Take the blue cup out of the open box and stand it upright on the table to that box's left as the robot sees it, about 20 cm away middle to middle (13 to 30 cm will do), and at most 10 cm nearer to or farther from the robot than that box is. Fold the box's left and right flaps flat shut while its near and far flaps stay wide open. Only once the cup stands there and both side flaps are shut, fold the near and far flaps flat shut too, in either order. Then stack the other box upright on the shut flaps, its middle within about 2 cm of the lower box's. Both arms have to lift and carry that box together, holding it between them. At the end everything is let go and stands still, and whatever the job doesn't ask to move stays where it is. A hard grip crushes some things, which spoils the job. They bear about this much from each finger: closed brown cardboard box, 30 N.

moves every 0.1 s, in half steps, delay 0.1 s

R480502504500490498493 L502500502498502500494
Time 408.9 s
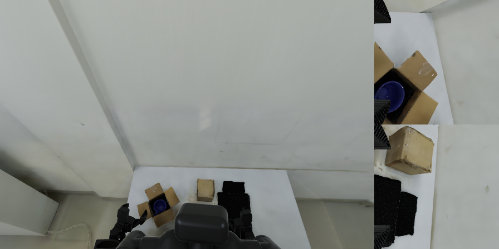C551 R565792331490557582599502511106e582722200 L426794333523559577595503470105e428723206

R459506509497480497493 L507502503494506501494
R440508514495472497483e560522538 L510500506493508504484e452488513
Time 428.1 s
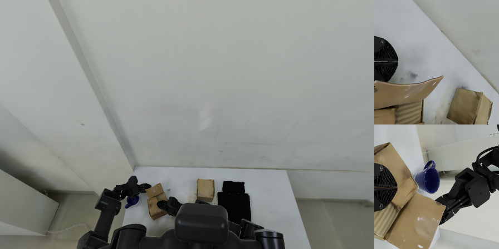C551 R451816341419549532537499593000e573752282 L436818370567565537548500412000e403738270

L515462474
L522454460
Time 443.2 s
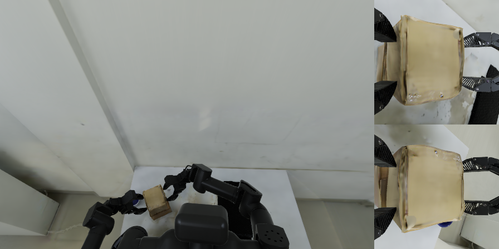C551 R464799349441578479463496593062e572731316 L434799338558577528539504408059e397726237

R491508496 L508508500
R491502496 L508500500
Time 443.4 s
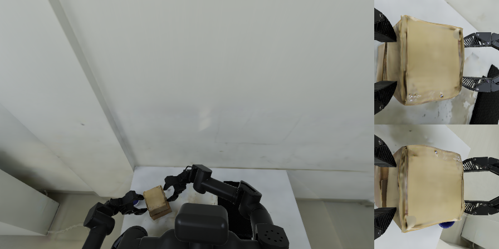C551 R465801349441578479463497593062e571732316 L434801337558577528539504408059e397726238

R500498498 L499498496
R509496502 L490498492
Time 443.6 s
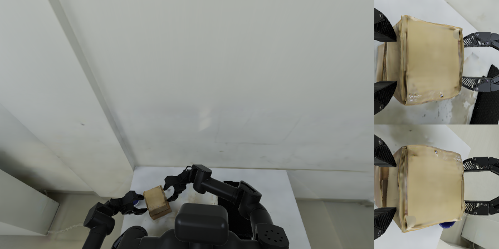C551 R465801349441578479463496593062e571732315 L434801338558577528539504408059e397726238

R522488507498500500530 L478488486500502500531
R534482515500502498530 L466480487498500502531
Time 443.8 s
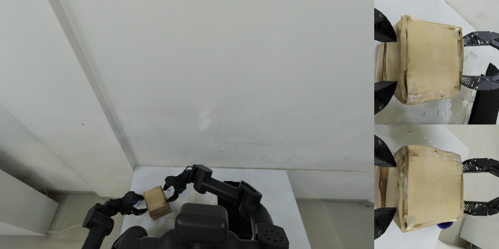C551 R465800348440577478461496592065e572732316 L434800336559576527538504407063e397726237

R552456529502502498537e549472516 L447454485500498502538
R565432533500502498523e559462517 L436430480500498502524
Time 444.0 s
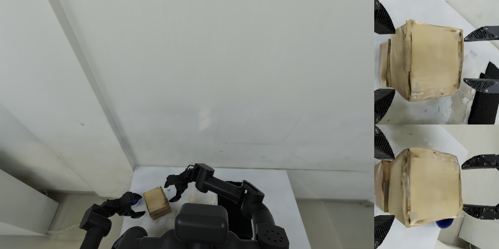C551 R468796349440576477461497592088e576730316 L431797335560576527537503407086e397724235

R559438534503502497513 L439434483501498504513
R543450525504502499505 L452448488501498504505
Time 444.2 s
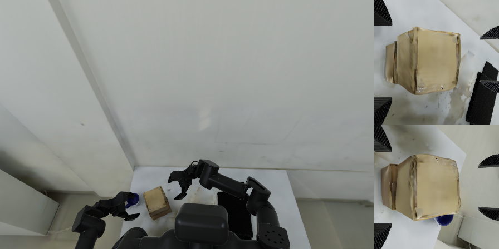C551 R474789352440577477461497592103e581727318 L426789332560576527537503407102e396721232

R526476515 L472474494
R515496513 L486494501
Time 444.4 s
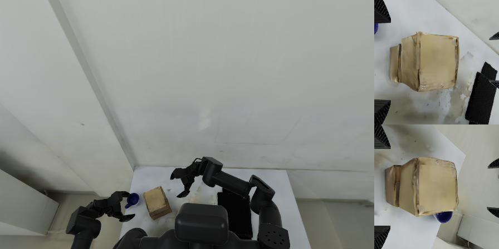C551 R476784353439576478461496592107e584725318 L422785331559576527538504407105e396720230

R510506506 L494502501
R507506505 L494502501
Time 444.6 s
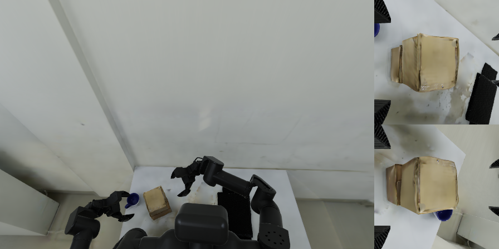C551 R477784354439576478461496592107e585724319 L422784331559576527538504407105e396719230

R507506505 L494502501
R507506505 L494502501
R505504503 L494502501
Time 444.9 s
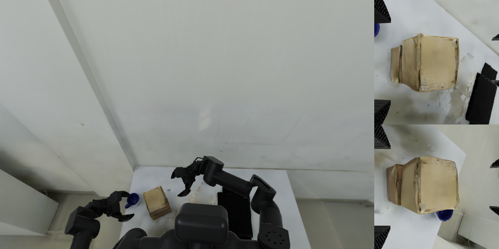C551 R477784354440577478462496592107e585724319 L422784331559576527538504407105e396719230

R503504503 L496500501
R502502502
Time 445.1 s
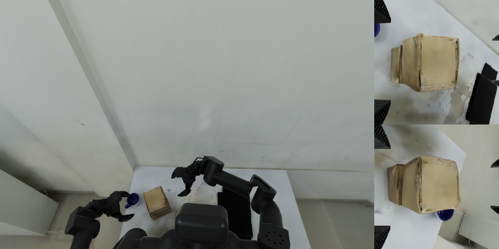C551 R478784354440577479462496592107e585724318 L422784331559576527538504408105e396719230

hold
hold
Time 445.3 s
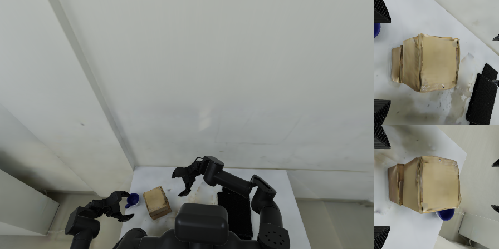C551 R478784354440577479462496592107e585724318 L421784331559576527538504408105e396719230

hold
hold
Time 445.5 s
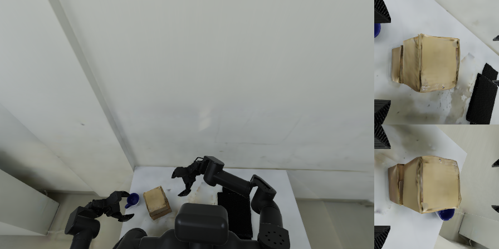C551 R478784354440577479462496592107e585724318 L421784331559576527538504408105e396719230

hold
hold
